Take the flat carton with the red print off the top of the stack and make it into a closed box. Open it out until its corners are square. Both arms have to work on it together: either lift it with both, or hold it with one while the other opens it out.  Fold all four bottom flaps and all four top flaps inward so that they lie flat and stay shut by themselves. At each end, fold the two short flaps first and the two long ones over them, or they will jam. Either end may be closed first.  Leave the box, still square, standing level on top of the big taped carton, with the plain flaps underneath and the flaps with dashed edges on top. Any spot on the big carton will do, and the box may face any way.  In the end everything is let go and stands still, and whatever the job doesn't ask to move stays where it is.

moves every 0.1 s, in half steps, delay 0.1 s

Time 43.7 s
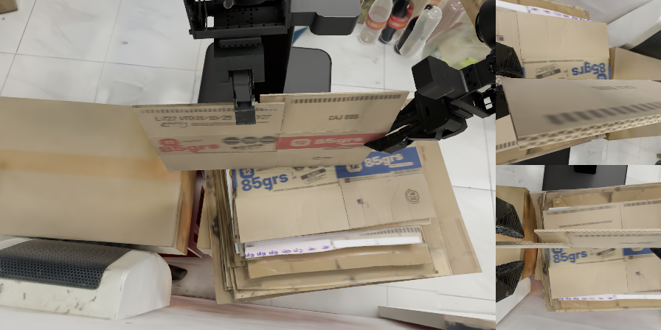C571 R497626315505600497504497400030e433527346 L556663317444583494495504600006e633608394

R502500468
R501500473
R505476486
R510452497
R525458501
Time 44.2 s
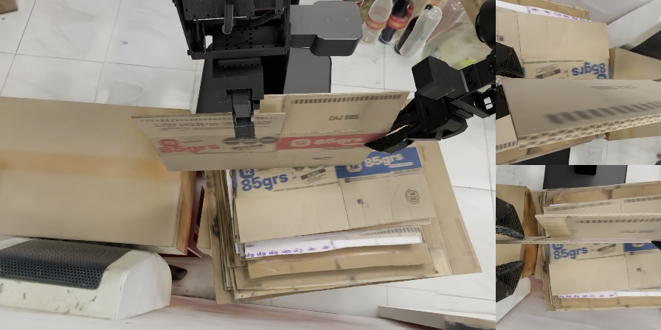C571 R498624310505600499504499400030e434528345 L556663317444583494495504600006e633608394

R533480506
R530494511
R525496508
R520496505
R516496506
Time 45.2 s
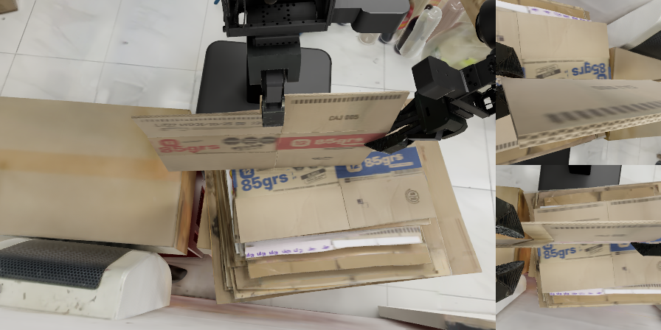C571 R507620312505600497504497400030e442525345 L556663317444583494495504600006e633608394

R507506504
R505502503
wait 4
R496504501
R492506500
R492510500
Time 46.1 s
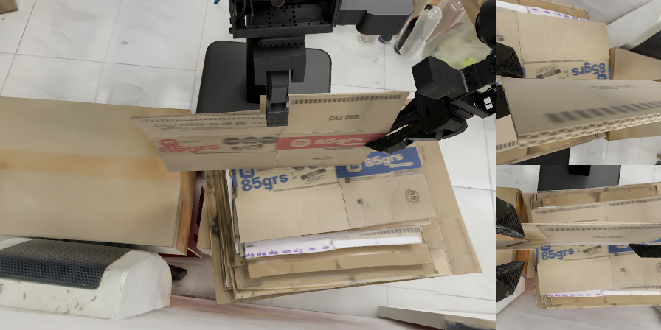C571 R508621313505600498504497400030e443525345 L556663317444583494495504600006e633608394

R496512499
R498512501
R498512501
R498514501
R499514502
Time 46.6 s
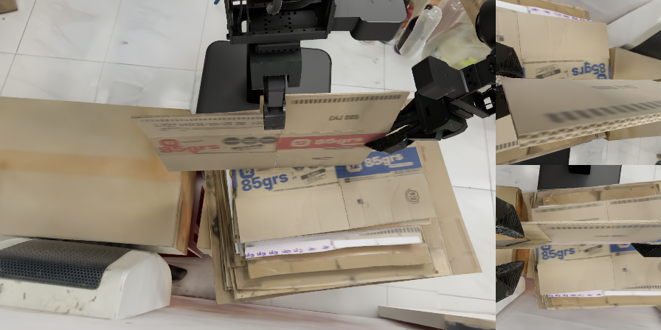C571 R507623312505600497504497400030e442527344 L556663317444583494495504600006e633608394

R499514502
R499514502
R499512502
R499514504
R499514504
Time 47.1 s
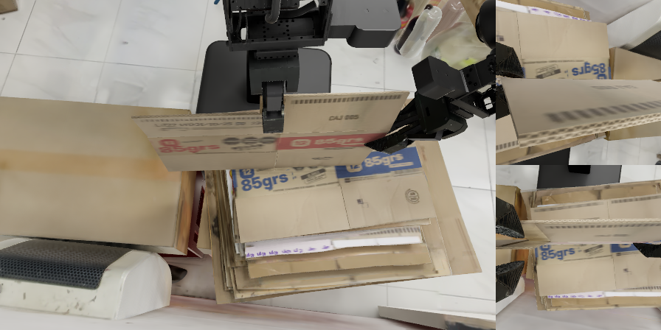C571 R507626312505600497504497400030e442528343 L556663317444583494495504600006e633608394

R499516504
R499516504
R499516504
R499516504
R500516506
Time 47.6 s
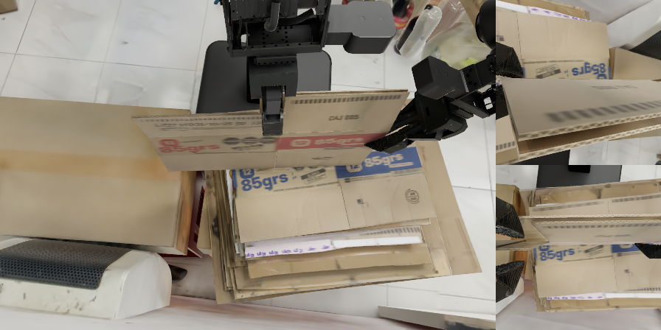C571 R507629313505600497504497400030e442530342 L556663317444583494495504600006e633608394

R500516506
R499516504
R499516504
R500516506
R500516506
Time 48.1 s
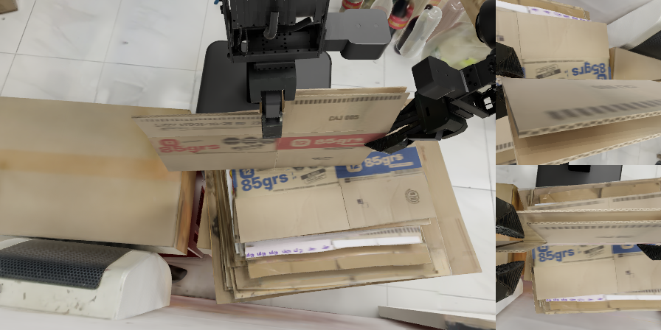C571 R507632313505600497504497400030e442532341 L556663317444583494495504600006e633608394

R500516506
R500516506
R499516504
R497516505
R498516507
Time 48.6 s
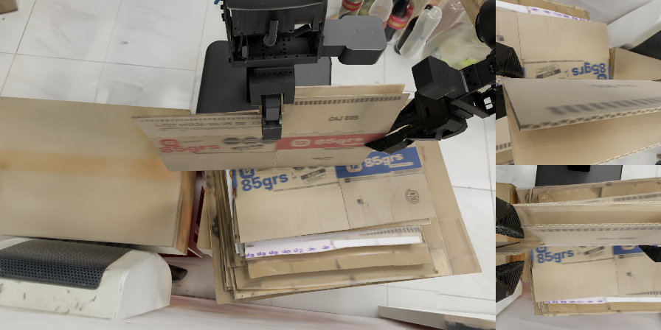C571 R507635314505600497504497400030e442533340 L556663317444583494495504600006e633608394

R500516506e501518489
R499510504e502516491
R501504504
hold
hold
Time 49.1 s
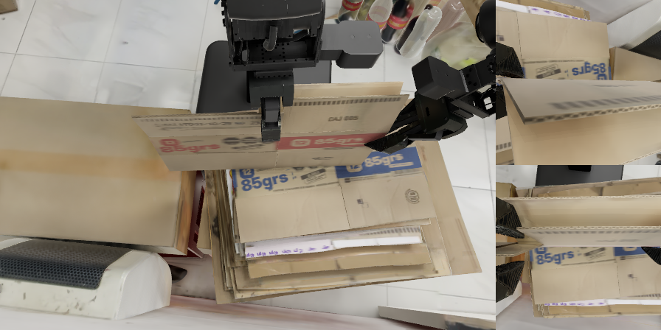C571 R507638314505600497504497400030e442535339 L556663317445583494495504600006e633608394

R499502504501500502470 L500504500500500500514
R500502508501500502470 L500510500500500500510
R501500504500500500480 L500510500502500499507
L500506500
hold
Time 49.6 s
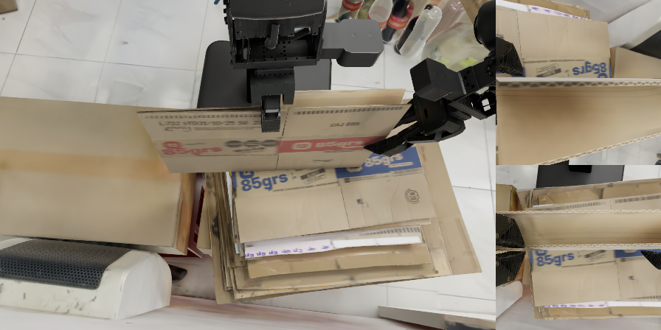C571 R507638315504600498504497400003e443535339 L556664317444583495496504600014e632608394

hold
hold
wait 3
R500498500 L501500502500500500518
R500494500 L501500502500500500518
R500494500 L495500518501500502514
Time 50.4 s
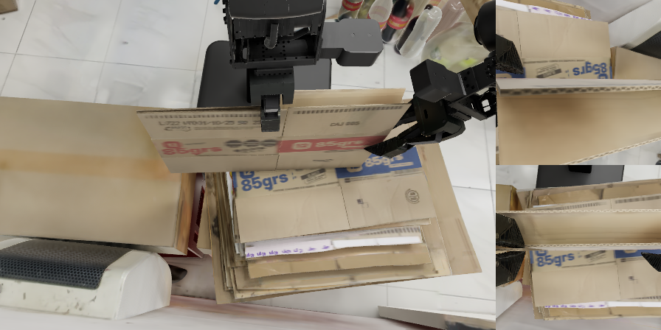C571 R507638316505600498504498400003e442535339 L556664317445583495495503600022e632608395

R499496498 L491500536499500504506
L489502542
L491504538
L493502529501500502500
L496500516
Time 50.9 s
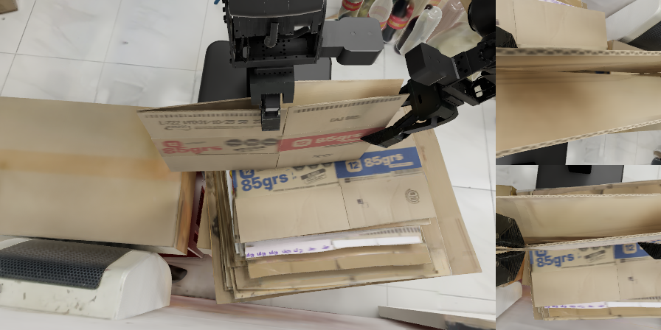C571 R507637316505600498504498400003e442535339 L554665324443582495495503600032e632608401

L497500513
L495500514
L496500516499500502500
L495500514
L498500515
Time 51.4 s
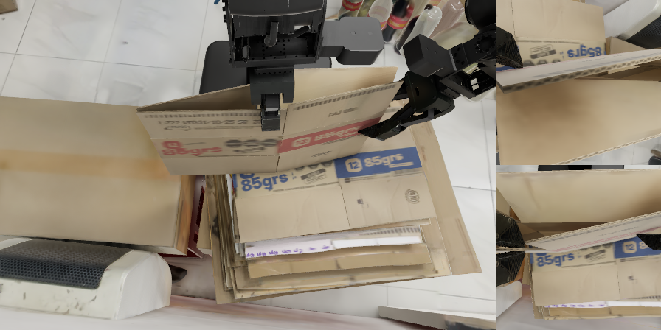C571 R507637316505600498504498400003e442535339 L553665328442581495495503600032e631609406

L497500513
L497500511
L498500507
hold
hold
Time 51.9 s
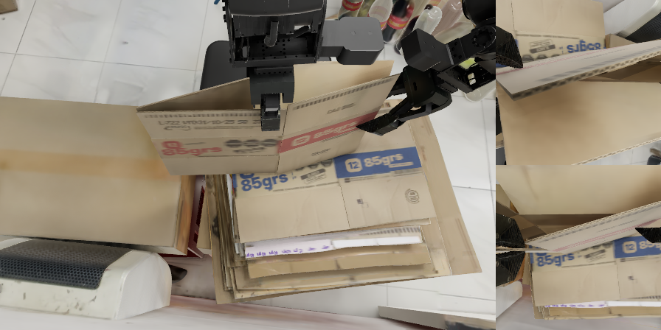C571 R507637315505600498504497400003e442535339 L553665330442581495495503600032e631609408

hold
R500500500500500500514
R500500500500500500512
R500500500500500500510
hold
hold
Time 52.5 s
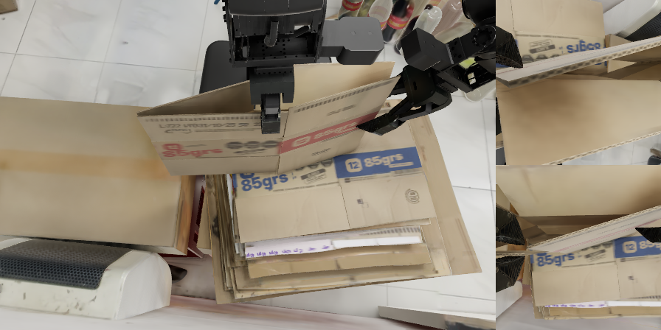C571 R507637315505600498504497400013e442535339 L553665330442581494495503600032e631609408

hold
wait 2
R499524498 L499500498
R499548498
R501558504
R501550504 L499500498
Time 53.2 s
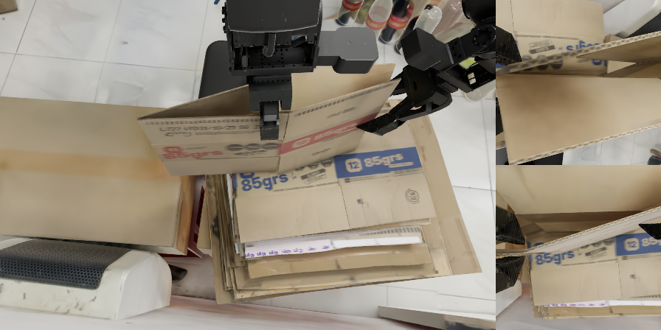C571 R507642314505600497504496400014e442538337 L553665330442581494495504600032e631609408

R502540501
R501524502
R503520503e499528490
R502520501e499530490
R503522505
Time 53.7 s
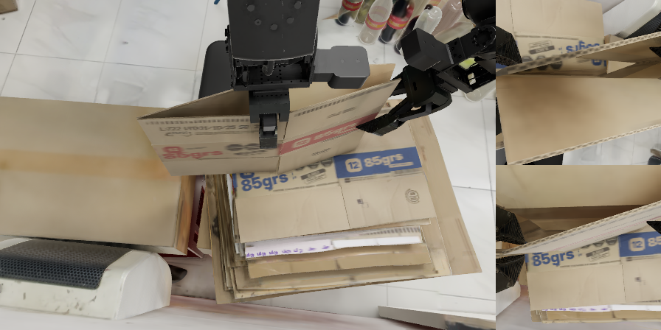C571 R507650314504600497504497400014e443544335 L553665330442581494495504600032e631609408

R502518501
R502516499 L499500498
R502516501
R502516501
R502514501
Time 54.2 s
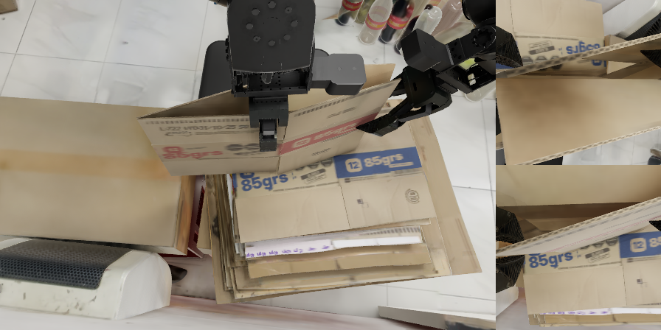C571 R507653314505600497504497400014e443547334 L553665330442581494495504600032e631609408

R502510501
R502506501e499514496
R502504501e499512496
R503502503
hold
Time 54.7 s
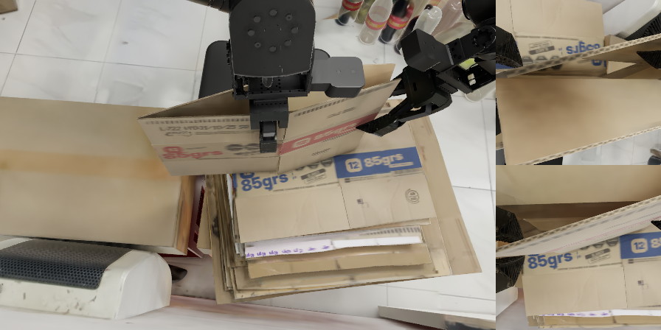C571 R507655314504600497504497400014e443549333 L553665330442581494495504600032e631609408

hold
R502502501500500500486
R502502499500500500486
R501500502500500500492
hold
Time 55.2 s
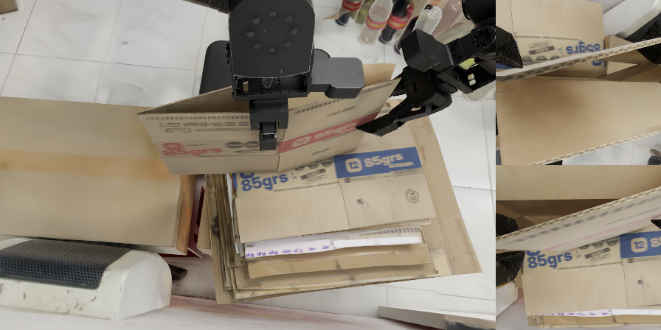C571 R507655314504600497504497400003e443549333 L553665330442581494495504600032e631609408

hold
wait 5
R500478500 L500478500
R500456500 L500456500
R500444485 L494446502
R497446474 L488448509498502501500
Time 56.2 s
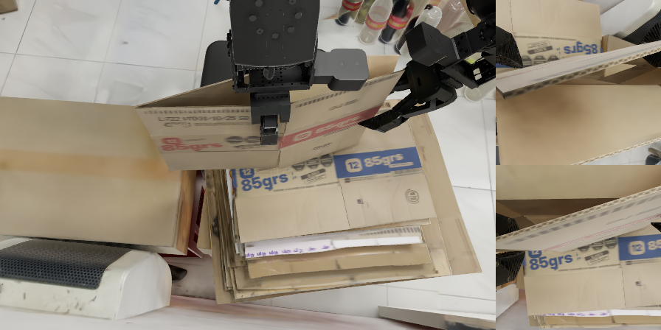C571 R507650315504600498504498400003e443546334 L553660330442581495495503600032e631608407

R493458458498504501498 L471460522498504501500
R491466451 L459468532
R490478449 L444480538498506501500
R491486451498504499498 L435490534498506501500
R494494469 L456494522
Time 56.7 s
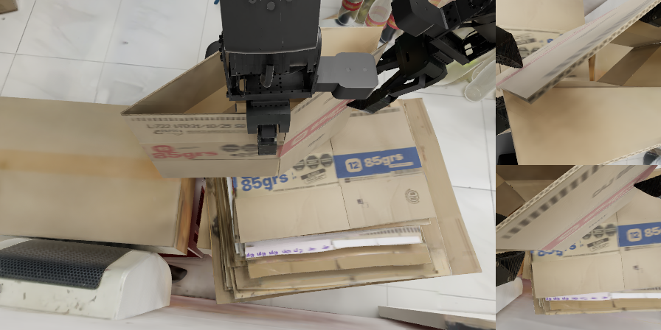C571 R506642306504600498503498400003e442541336 L543652336442581495496503600032e631609403

R494496469 L452496515
R492498461498502501498 L438500508500504500500
R491498467 L449494510499506502500
R495498472 L450492499496506501500
R496498468500502500498e500516494 L444498499
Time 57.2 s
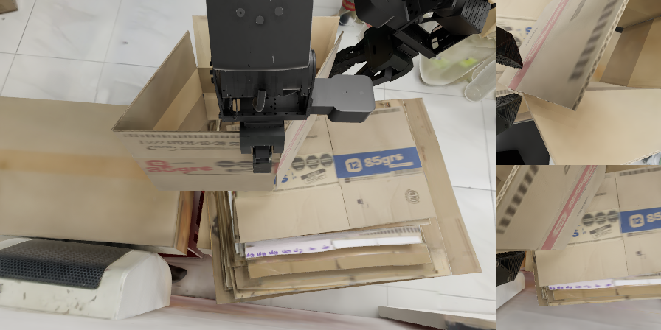C571 R504641299504600498501498400003e443541336 L531653340442581497498503600032e629612389

R494498469e498518494 L441492497499506502500
R497502480 L451492497
R497500482 L463496493
R496500485498504501498 L470496496e478506456
R497500488 L474496497e483502461
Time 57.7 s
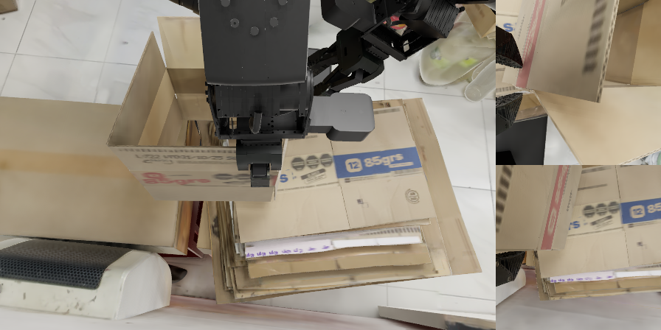C571 R503641293504600497500497400003e443543335 L520653339441581498500502600032e622618374

R498500492 L481496491
R498500492e495514495 L484496494
R497500490e495516495 L485498498
R499502496 L485498498
R498500492 L484498496
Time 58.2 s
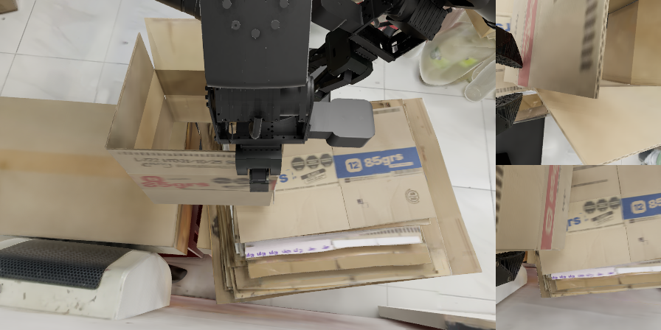C571 R503641292504600497499497400003e443545334 L516652338441581498500503600032e618619368

R497498490 L488498495
R498500494 L493498498
R497500497
hold
hold
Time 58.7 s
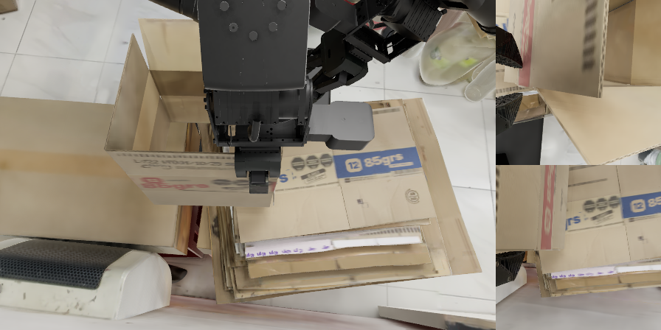C571 R503641291504600497499497400003e443545334 L514652338441581498500503600032e616620366

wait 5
L492500500
L486500502
L488500501
L494500502
hold
hold
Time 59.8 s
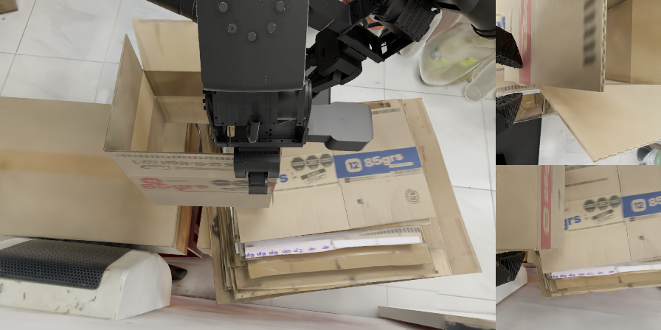C571 R503641291504600497499497400003e442545334 L512652338441580498501503600032e615620364

L526496495
L550492493
R495492514490490492498e452508507 L561492494
R489484528479482485498e410508520 L560494498500500500500e576430560
R482480542481480482498 L559496496500500506500e579416576
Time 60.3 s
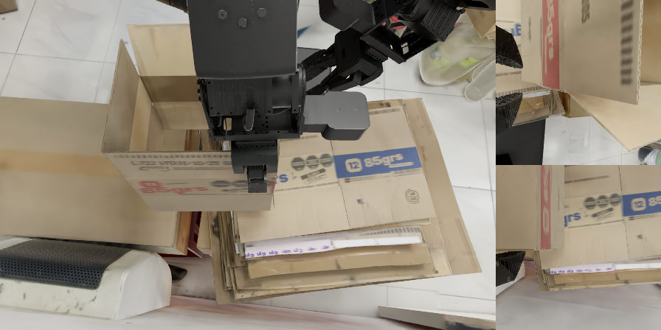C571 R502640292507599491504490401003e437546336 L520650337440580498501504600032e624614372

R482480542481478482498 L564496485500498508500
R483478538477478483498 L556504493505496509500
R481476538477480483498 L546504494505496511500
R481476538477480483498 L536504496506498515500
R481478536477480483498 L527504493505496519500
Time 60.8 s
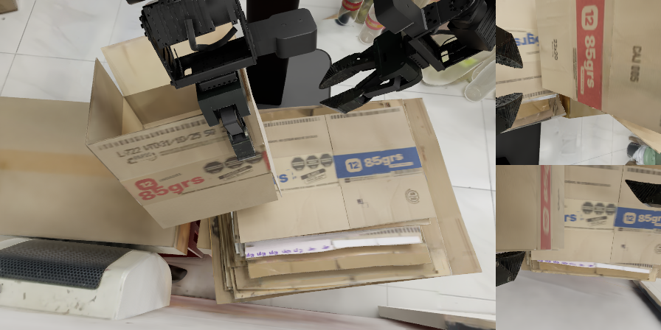C571 R498634301526593474520469407003e413547347 L532648334432574498502505600032e636600392

R479482539477480483498 L520504490504496522500
R479482539477480483498 L516502490504496522500
R478482541479480483498 L513500488504496522500e489512536
R478482541479480483498 L511498487502496522500e491510527
R477482539479482483498 L509500487502498522500
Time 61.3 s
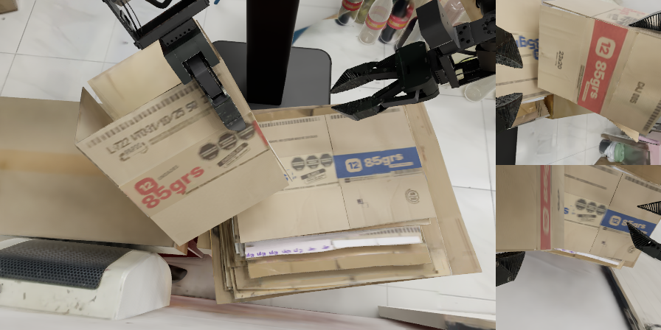C571 R495628310546580462531445422003e392553367 L537648331420560498500504600032e633605406

R477482539479482483498 L507500488504498522500
R477482539479482483498 L505498488504496522500
R477484539481484482498 L505496486502496522500
R479482537481484482498 L504496484502498522500
R478484535481482482498 L504496484502498522500
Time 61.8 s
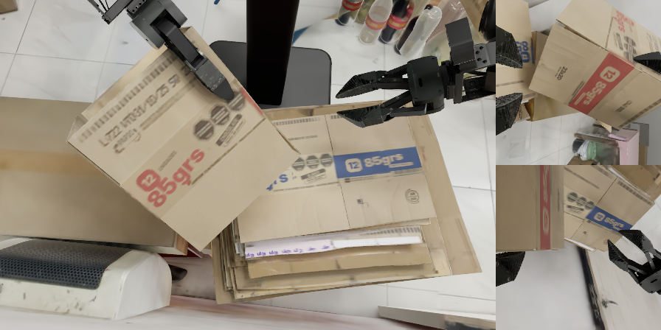C571 R491622320565563458535425444003e379567397 L539648329410544498499502600032e629610410

R475484532478484481498 L504494484500498523500
R475484530478486481498 L504494484502496522500
R477484531481484482498 L505494482502496522500
R477482529479482483498 L505494482500498523500
R478484527479484485498 L504494482501498520500
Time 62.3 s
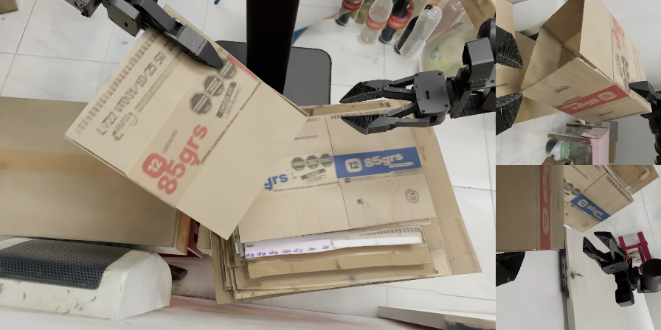C571 R487616329582542461530410469003e380577419 L540648327404527499499501600032e625616410

R481488522484488488498 L504494484501496518500
R486490518489490490498 L503494487500498516500
R492496508495494495498 L501494489501498510500
R495494505495496495498 L501492489500498508500
R497490511492494494498 L502492491500498508500
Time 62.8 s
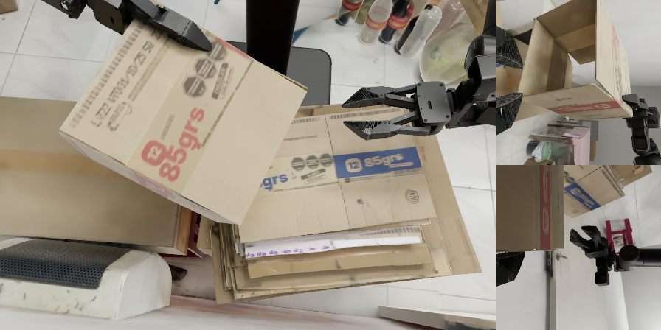C571 R484614334589530465525405482003e382579424 L541648325401516499499500600032e621621409

R495492512492494494498 L501494489500496508500
R494492508492494494498 L501492489500498508500
R496492507494494493498 L502492491500498508500
R496494509495494495498 L504492491500498508500
R498494507495496497498 L502494493500498508500
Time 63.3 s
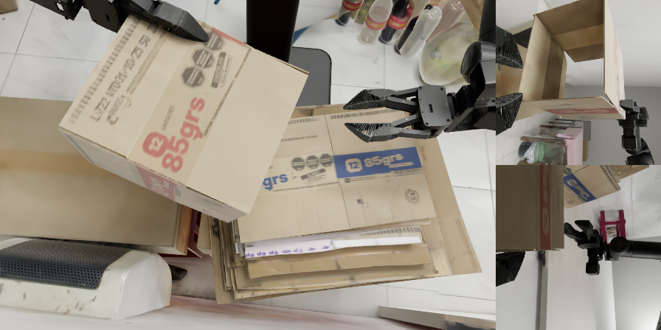C571 R482612337592523469521403490003e382580425 L541647324401511498499500600032e620623408

R499496502 L500494492500498506500
L500494494
L500492494
L500492494
L501494496
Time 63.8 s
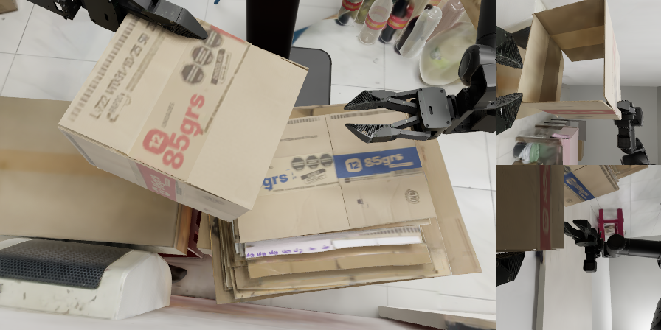C571 R482612338593522470520402492003e382580425 L541647323400508498498500600032e619624408

L501496498
hold
hold
hold
L483490523500498500468
L467480546500500500468
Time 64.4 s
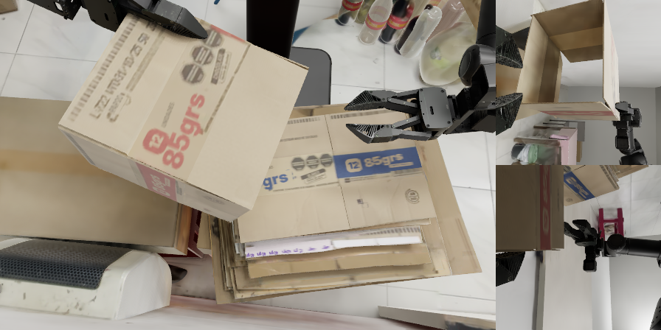C571 R482612338593522470520402492003e382580425 L541646323400507497497500600028e619624409

L464482557502502499477
L465482555502500499495
L462480558
L465482555
L457482547
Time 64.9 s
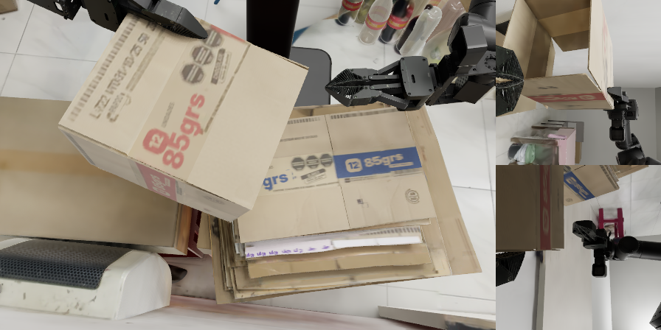C571 R482612338593522470520402492003e382580425 L532640336400507497497501600000e619619419

L445482542
L446484537
L444488509
L439490481
L453488478
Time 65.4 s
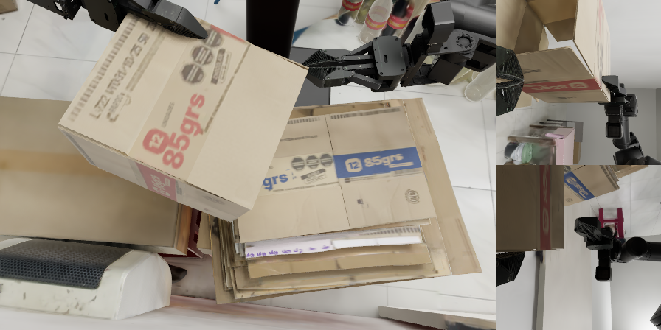C571 R482612338593522470520402492003e382580425 L519637341400508496496499600000e618619422

L469492463
L478500442
L488500456
L476496459
L460496453
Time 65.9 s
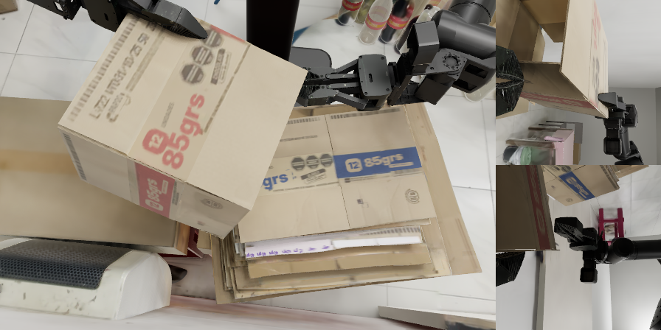C571 R482612338593522470520402492003e382580425 L512636331400508497497500600000e616626410

L467494463
L459492472
L443494472
L453490480
L452490492
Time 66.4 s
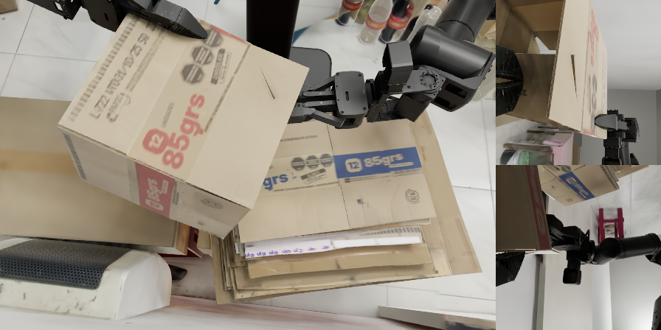C571 R482612338593522470520402492003e382580425 L501634322400507497497500600000e610632399

L441490495
L450488505
L467488507
L477492508
R503498505 L482490511
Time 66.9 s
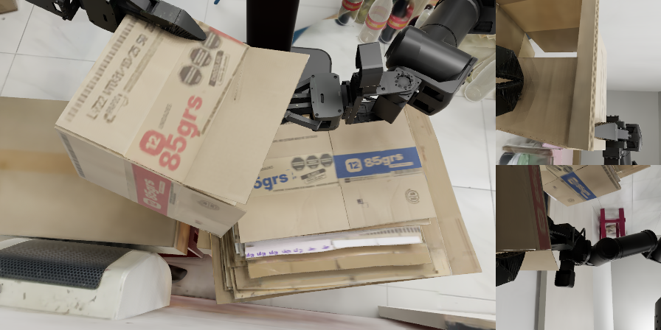C571 R482612337592522469520402492003e382580425 L491634320400509496496500600000e605636394

R503498505 L492490510
R505498505 L500490508
R505500505 L520496488
R503500505 L539504467
L549514450
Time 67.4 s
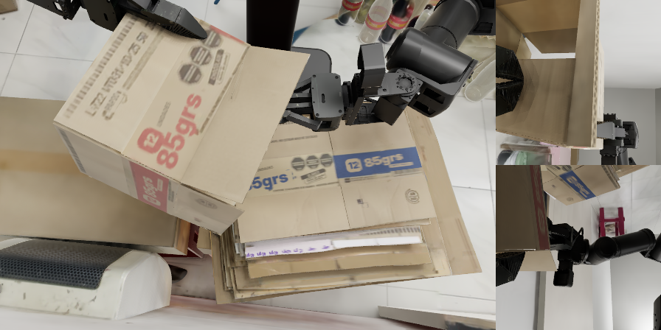C571 R482611338593521469520402492003e382580425 L493633319400507498498500600000e605636392

L547516444
L544514440
L540512440
L528510434
L514508428
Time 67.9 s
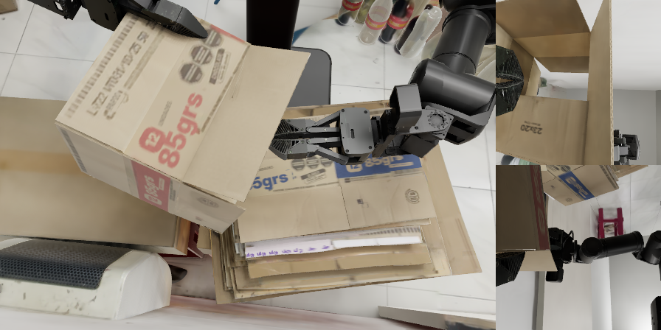C571 R482611338593522470520402492003e382580425 L504636305400507497497500600000e605635385

L506506430
L504504431
L503506427
L502504429
L493502429
